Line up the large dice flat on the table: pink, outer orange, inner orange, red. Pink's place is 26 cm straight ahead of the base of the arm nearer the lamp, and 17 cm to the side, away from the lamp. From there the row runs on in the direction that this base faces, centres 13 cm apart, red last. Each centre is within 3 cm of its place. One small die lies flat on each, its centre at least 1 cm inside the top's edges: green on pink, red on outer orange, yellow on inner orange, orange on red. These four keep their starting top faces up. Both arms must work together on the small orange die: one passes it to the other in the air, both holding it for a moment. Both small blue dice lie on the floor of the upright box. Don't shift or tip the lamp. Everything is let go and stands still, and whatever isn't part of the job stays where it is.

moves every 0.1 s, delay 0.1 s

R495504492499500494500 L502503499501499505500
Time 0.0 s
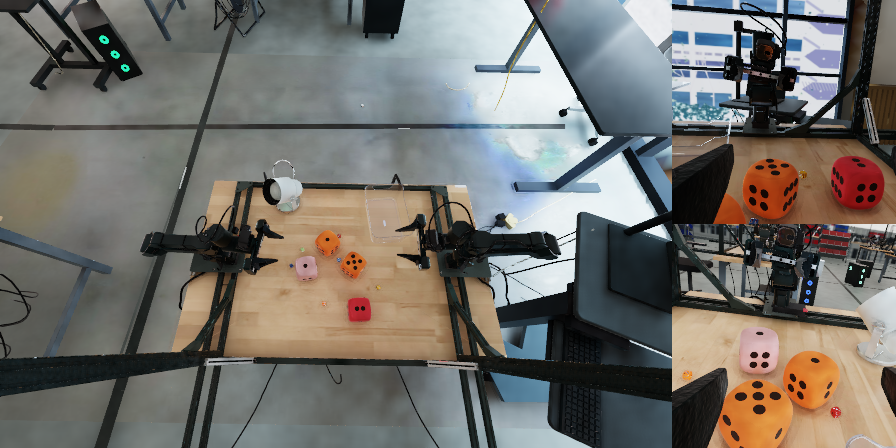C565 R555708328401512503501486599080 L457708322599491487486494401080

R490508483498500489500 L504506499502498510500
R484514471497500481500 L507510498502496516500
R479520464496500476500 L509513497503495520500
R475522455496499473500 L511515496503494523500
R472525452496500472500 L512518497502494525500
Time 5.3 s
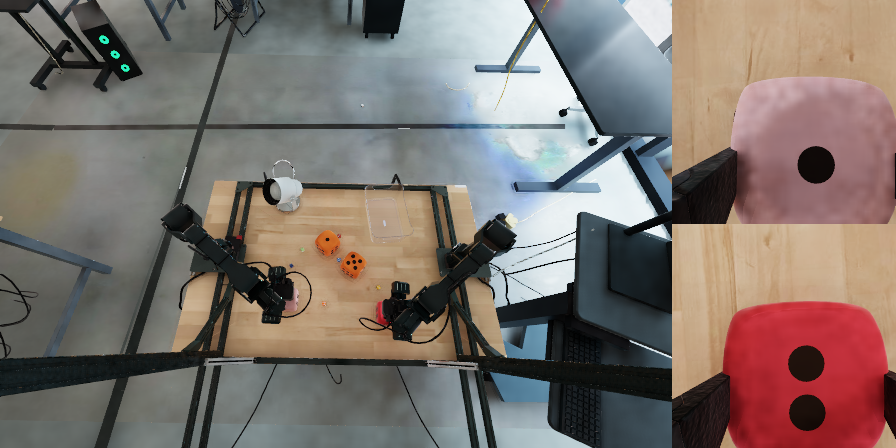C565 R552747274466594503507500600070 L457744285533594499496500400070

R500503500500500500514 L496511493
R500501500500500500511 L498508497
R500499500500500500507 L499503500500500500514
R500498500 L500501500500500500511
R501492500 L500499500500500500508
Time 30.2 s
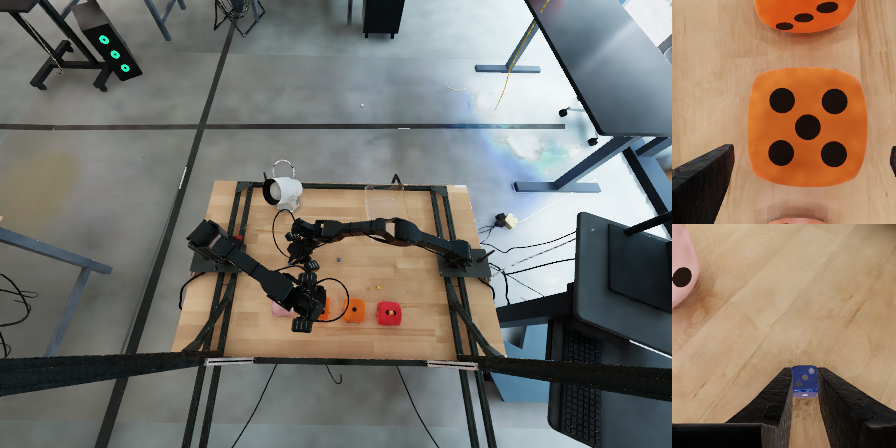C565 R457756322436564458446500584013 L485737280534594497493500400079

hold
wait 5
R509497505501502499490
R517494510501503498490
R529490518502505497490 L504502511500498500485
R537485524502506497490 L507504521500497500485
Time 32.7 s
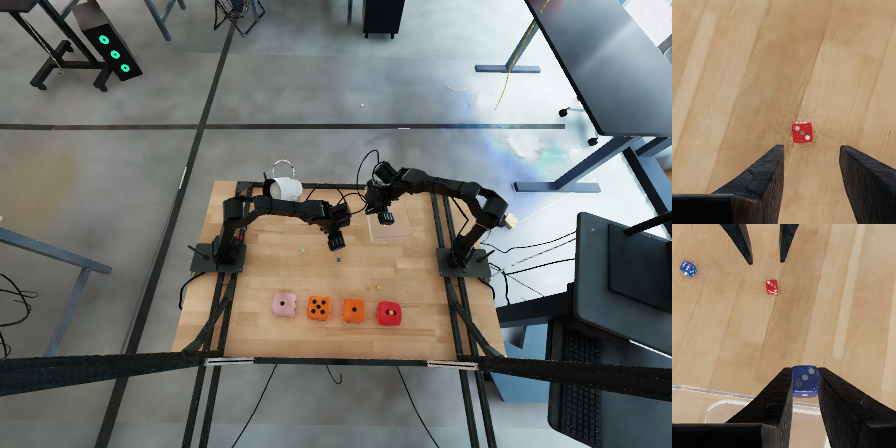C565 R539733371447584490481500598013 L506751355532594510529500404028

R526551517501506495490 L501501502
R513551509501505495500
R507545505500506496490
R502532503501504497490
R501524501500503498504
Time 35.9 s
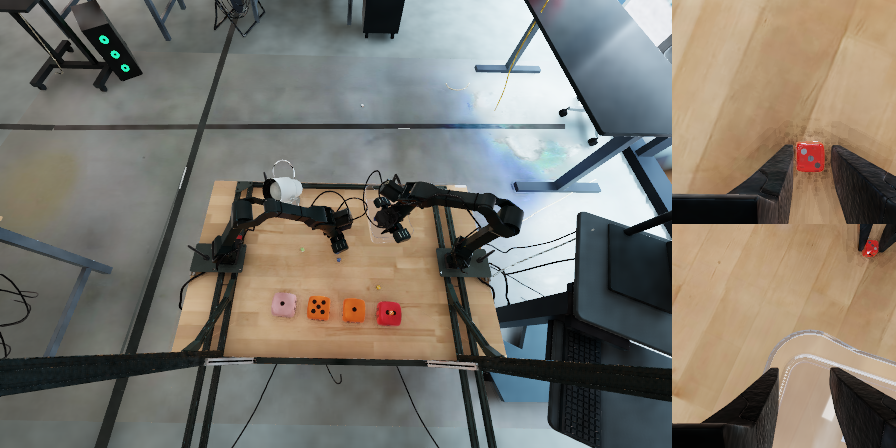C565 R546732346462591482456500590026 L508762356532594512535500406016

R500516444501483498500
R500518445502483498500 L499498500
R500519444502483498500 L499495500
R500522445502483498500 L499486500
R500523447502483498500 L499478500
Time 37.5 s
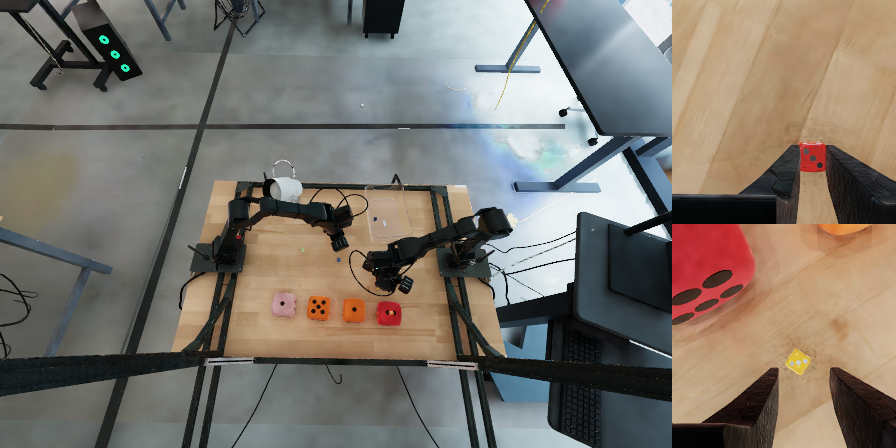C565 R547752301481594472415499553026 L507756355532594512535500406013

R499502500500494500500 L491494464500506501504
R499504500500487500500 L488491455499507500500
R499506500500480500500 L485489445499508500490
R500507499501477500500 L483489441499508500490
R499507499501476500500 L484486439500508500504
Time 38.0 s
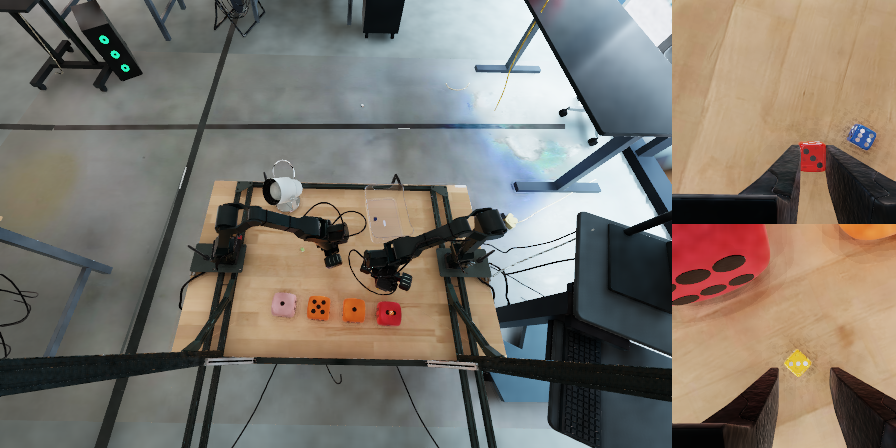C565 R547754301487594468407499536026 L502751334533594507524500403013

R498507499501475500500 L483487438500509500500
R499507499500475500500 L483486438500509500500
R499507499500475500500 L483486439499508500490
R499508500501476500500 L483485439499508500490
R499508500501475500500 L483485440500508500504
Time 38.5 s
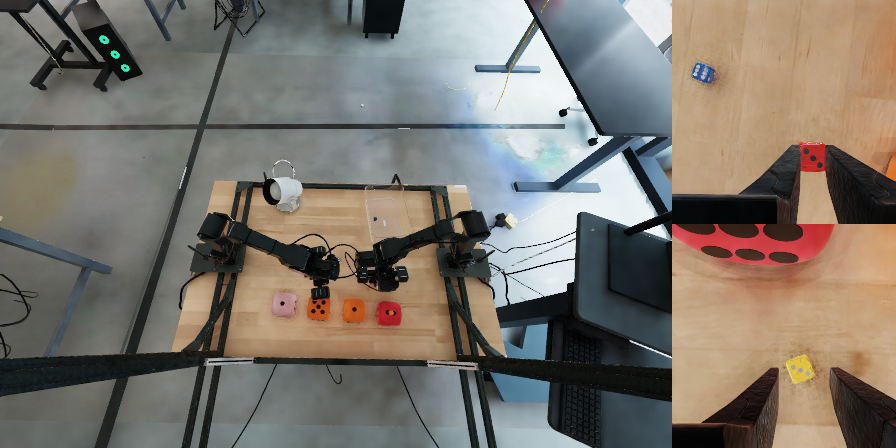C565 R546758301503594466401499489026 L494744301534594502507499400013

R499508499501475500500 L485489447500508500500
R499507500501476500500 L488492455500507500500
R500507500500486500500 L492498469500505500490
R500506499500495500500 L494501477500504500490
R501504499 L497504489500501500504
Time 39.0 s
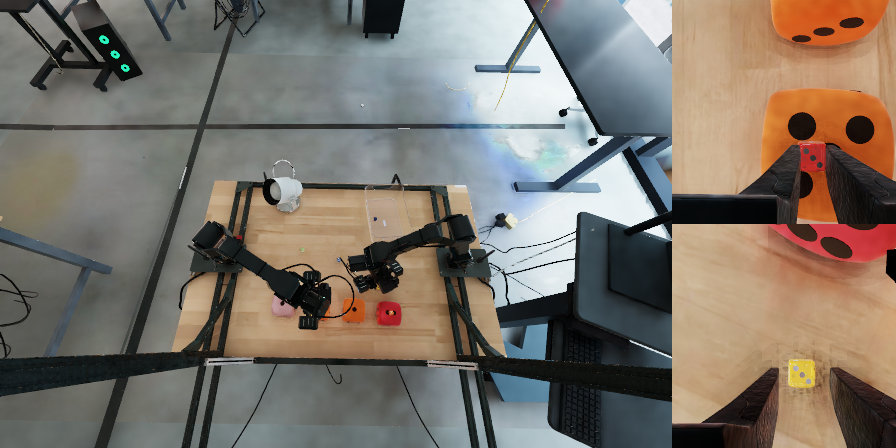C565 R546761301513594469409499459026 L489741281534594499496500400013

R500503499 L499505495
R500502500500500500481 L500503499500500500515
R500501500500500500481 L500502500500500500515
R500501500500500500490 L500500500500500500511
L500499500
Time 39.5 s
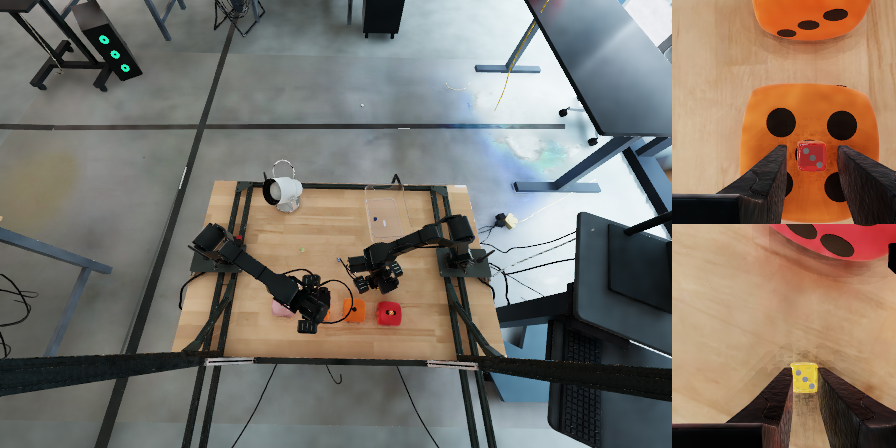C565 R546762300513594469409499459013 L488742279534594499496500400026

R500498500 L499493500
R500495500 L498486500
R500486500 L494478501
R500478500 L490474501
R499484500 L493484501
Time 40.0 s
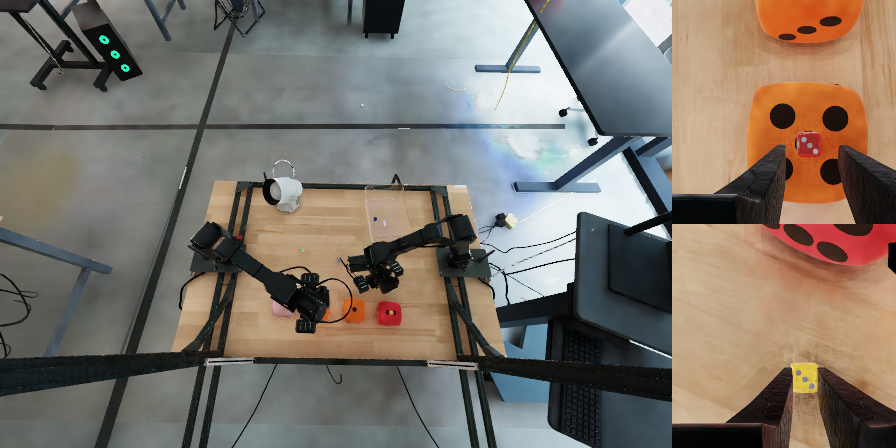C565 R546759300513594469409499459013 L487736279534594499496500400027

R500494500 L498494501
hold
hold
hold
hold
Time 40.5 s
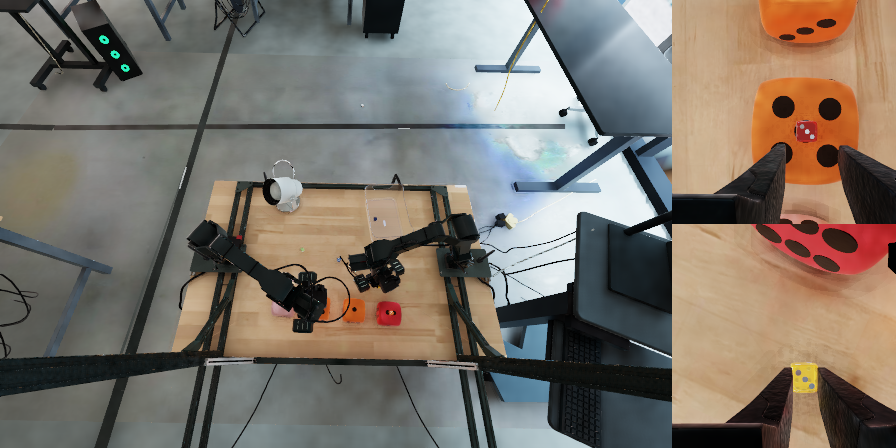C565 R546756300513594469409499459013 L486733279534594499496500400027

hold
R498493499499506500490 L497504510500497500500
R497487497499512500490 L495507519500493501500
R490480491499520500504 L490512534500488501500
R485476487499524500500 L488514544499485500500
R479475480499527500490 L485518554500484500500
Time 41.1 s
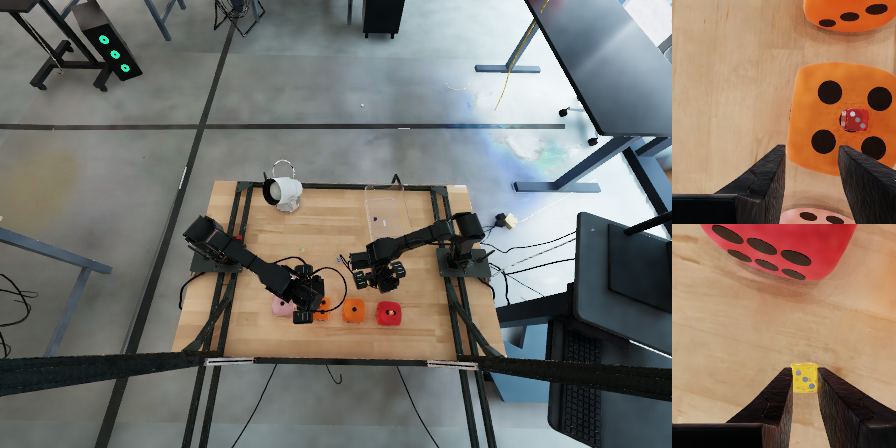C565 R542749297505594467402499483013 L482737292533594503510500401027

R475476477499528500490 L484519558500484500500
R473479475499529500504 L484520561500483500500
R472481474499529500500 L484520560500483500500
R471484474498529500490 L483519561500483500500
R470486474498529500490 L483519561500483500500
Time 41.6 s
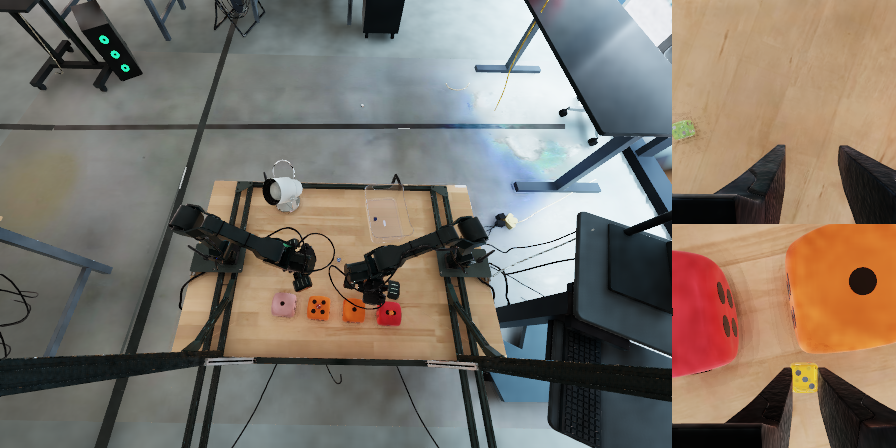C565 R529739285488594468405499532013 L473746321531594513539500408027

R474495477499525500504 L485516550500485500500
R478502481499523500500 L488513541500487500500
R487509489499517499490 L493508525500491500500
R494512495499512499490 L495505516500494500500
R498509499500506500504 L498502506
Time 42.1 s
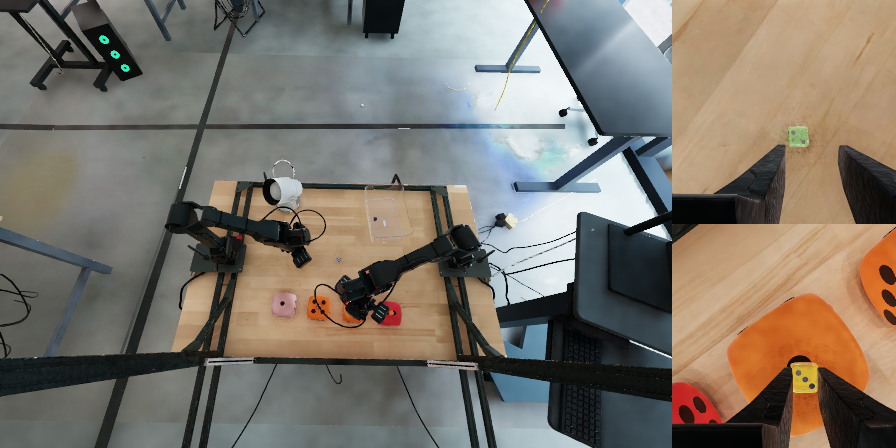C565 R520740277479594473421500562013 L468751338528594519556500417027

R500506499 L499501502
R500502499500501500515
R501501500500500500515
R501500500500500499511
hold
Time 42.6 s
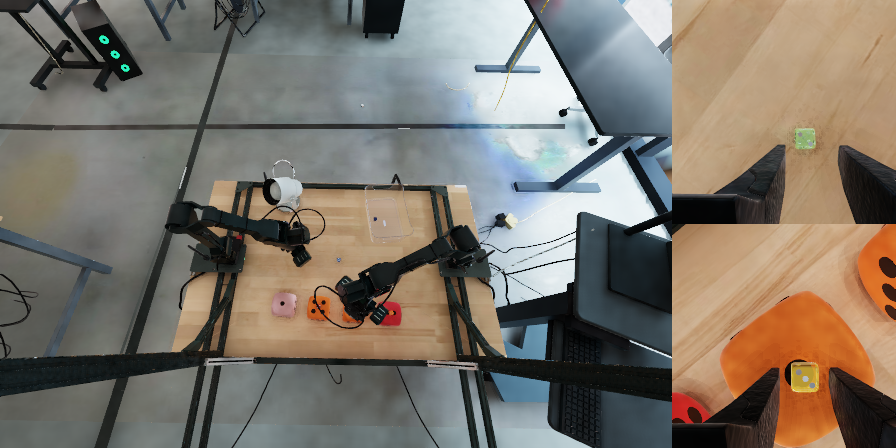C565 R520742277477594474423499564026 L467752339528594519557500418027

R500493501
R501488502
R504479504
R506474507
R505482505
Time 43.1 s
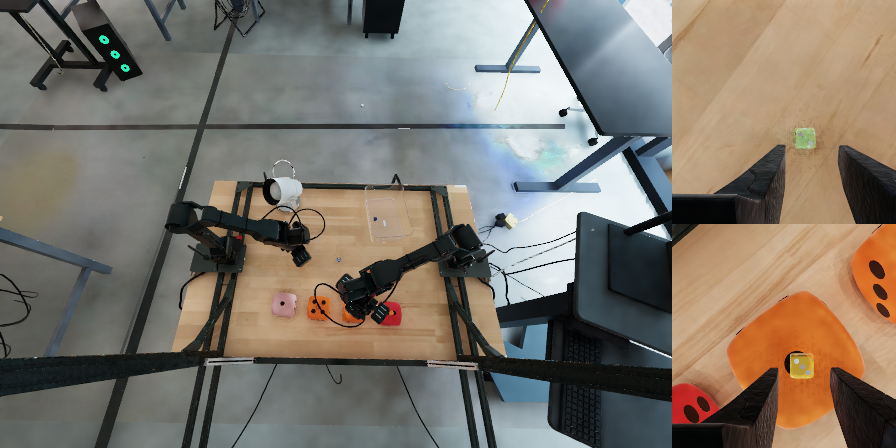C565 R521736278478594474424500564027 L467752339528594519557500418027

R502494502
hold
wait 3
R498503507500505500500 L501508501500498500500
R495506516500511500500 L502516501500497500500
R492511529500518500500 L502523502500496501500
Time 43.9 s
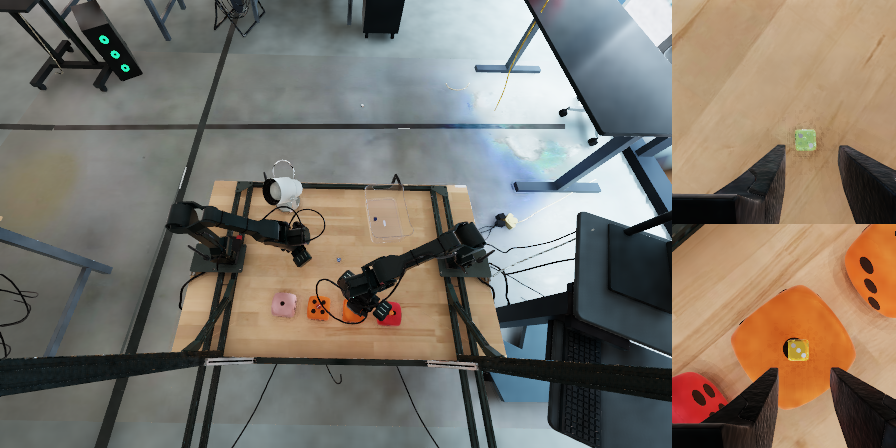C565 R521735282476594475428500569027 L468754339528594520559500419027

R489513537499522500500 L503524502500496501500
R487516544499525500500 L502518501
R486517547500526500500 L502511501
R486518550500526500500 L500505500500500500481
R485518550500526500500 L499503500500500500481
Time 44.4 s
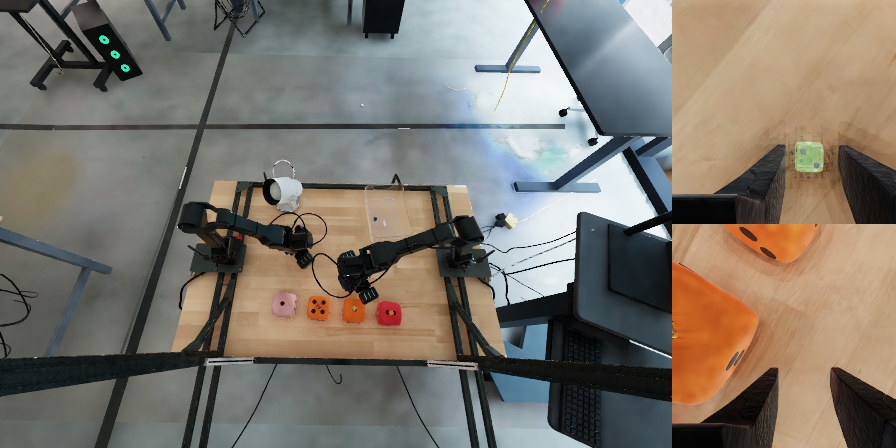C565 R516741301469594486458500591027 L469762340527594521562500421023

R486518549499526500500 L499501500500500500490
R486518549499526500500 L499502500
R488515541499524500500 L499498500
R491512534500521500500 L499494500
R494507521500515500500 L499486500
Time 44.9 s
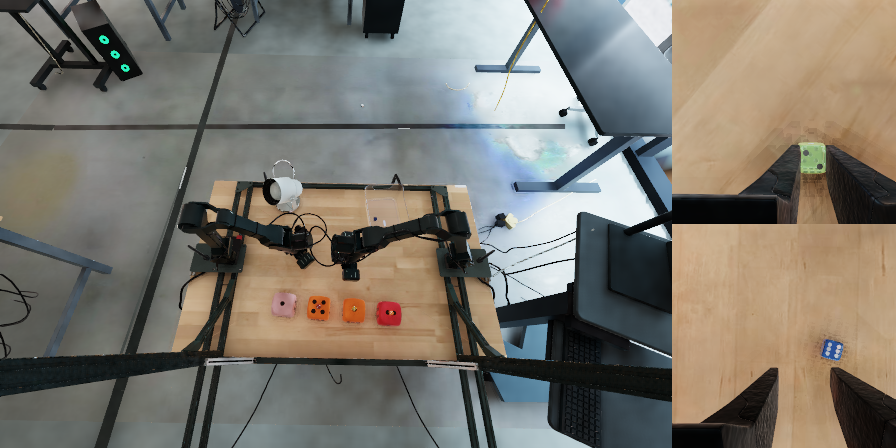C565 R509750324466594500501500600027 L469761340527594521562500421013

R496504513500510500500 L499478500
R497501505500504500500 L499485501
R499501502 L500495500
hold
hold
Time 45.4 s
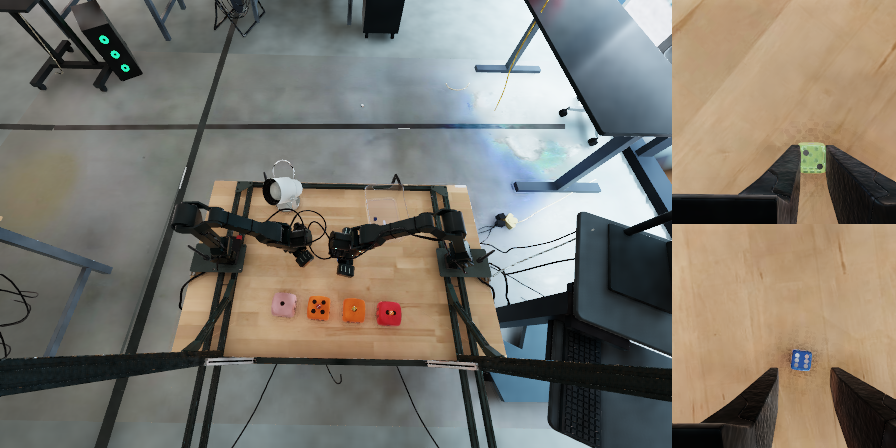C565 R508752328466594504512500599027 L468756340527594521562500421013

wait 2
R499507500500504501500
R498515501500507501500
R497522501500509500500
R497524501499509499500
R498517501499505500500
R499511500
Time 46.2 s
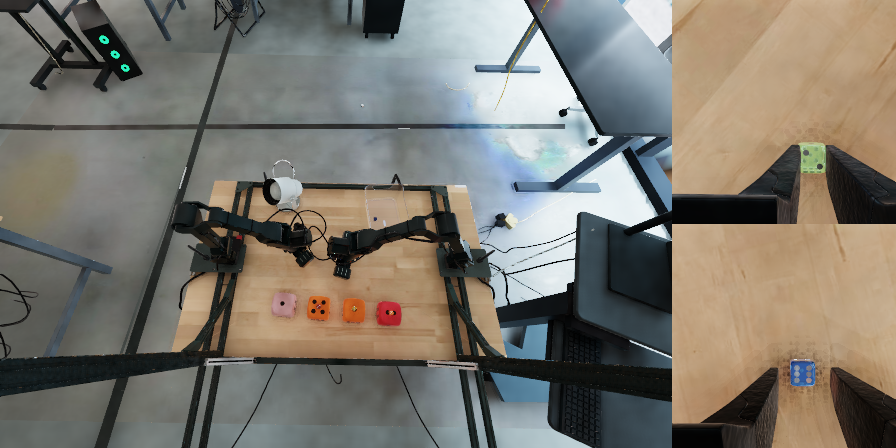C565 R507761328467594508525501597027 L468756340527594521562500421013

R499504500500500500481
R499502500500500500481
R499500500500500500490
R500501500
R500497500
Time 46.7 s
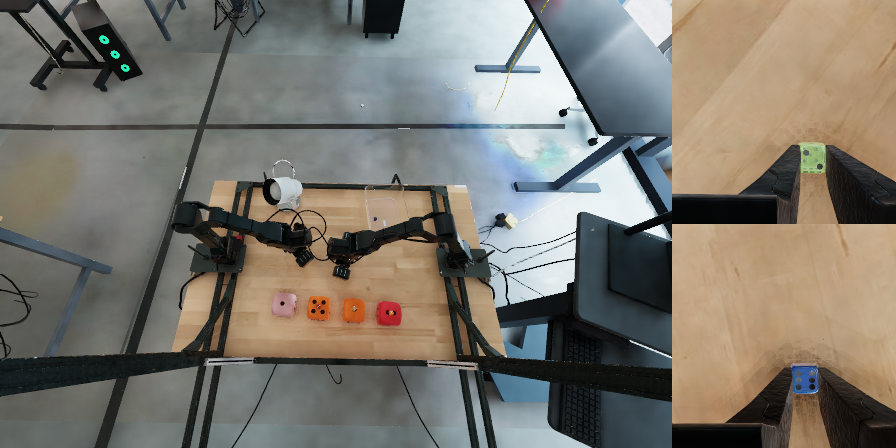C565 R507762328467594508524500597013 L468756340527594521562500421013

R501494500
R500486500
R499477500
R500484500
R500494500
hold
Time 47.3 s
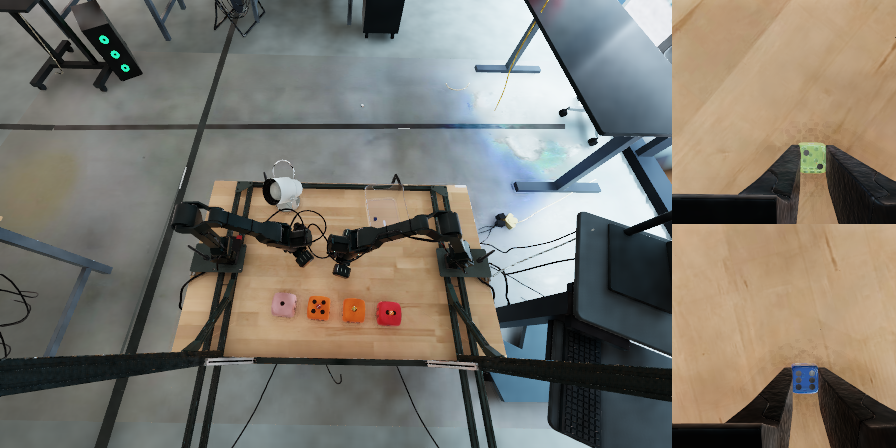C565 R507756329467594508524501597013 L468756340527594521562500421013

hold
hold
R501490500500499500490 L498497491500505500490
R501479501501498500490 L496496482500509500490
R507464506501496500490 L493491467500515500504
R511454511500495501490 L489489458500519501500
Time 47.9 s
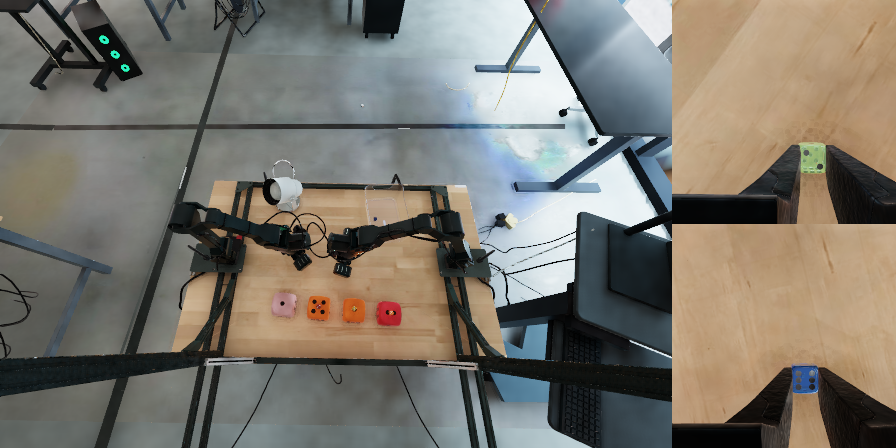C565 R507750329467594508522500597013 L468754335529594519555500416013

R522453522500495500490 L487487449500522501500
R529456529500494500490 L486485446500522500490
R537465536501494500490 L486483444500522500490
R540472540501494500490 L486483444500522500504
R544483543501494499504 L485483445500522500500
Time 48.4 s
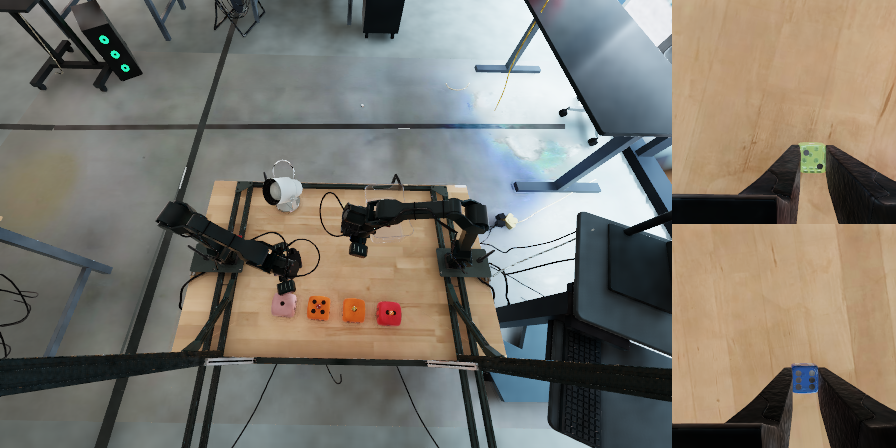C565 R522728344466594505512499599013 L461746307533594505516500401013

R545489544501494499500 L485483444500522500490
R545501544500494500490 L488485452500520499490
R545508545500494500490 L490489459500518499504
R541521541501494500504 L493496472500513500500
R537531538501494499500 L495501479500509500490
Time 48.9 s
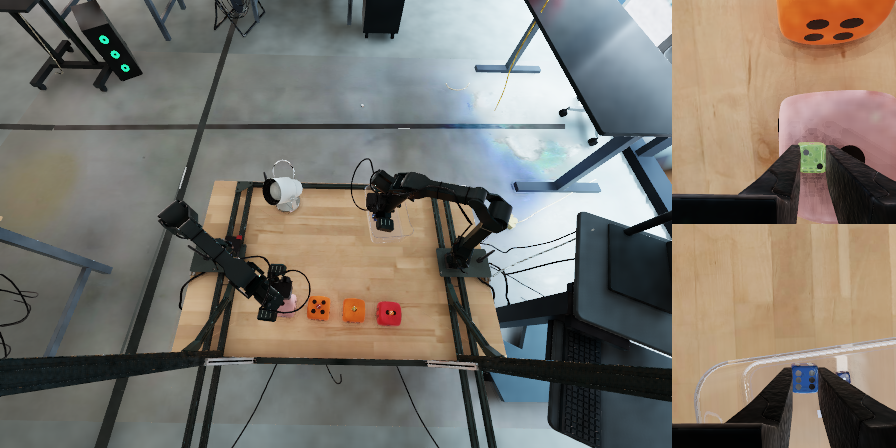C565 R543728364466594501503500600013 L457741286534594495486500401013

R528545529501494499490 L497504489500504500490
R522553523500495500490 L499504495500502500504
R512552513500494500504 L500503500501500500516
R506545507500495500500 L500502501501500500515
R501533502500496500490 L500500500500500500511
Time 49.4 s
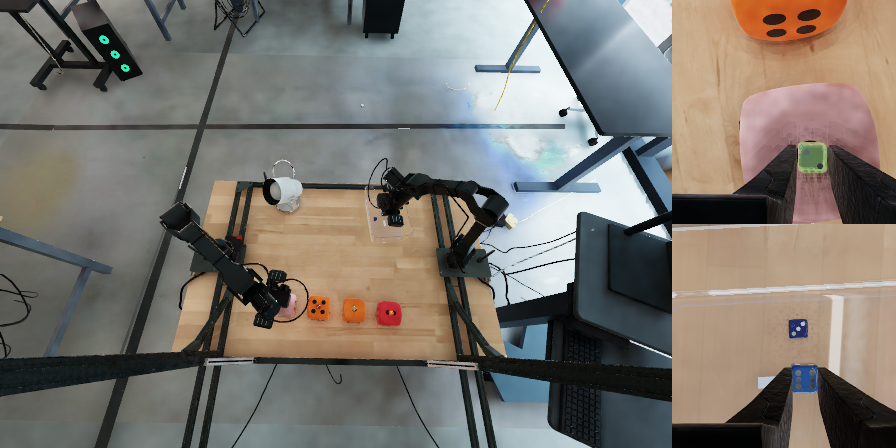C565 R554751376466594498493499600013 L456742282533594493480500402021

R500524501
R500514501500499500504 L499493501
R500509500 L498487501
R499503500500499500515 L494478501
R500500500500499500515 L490474502
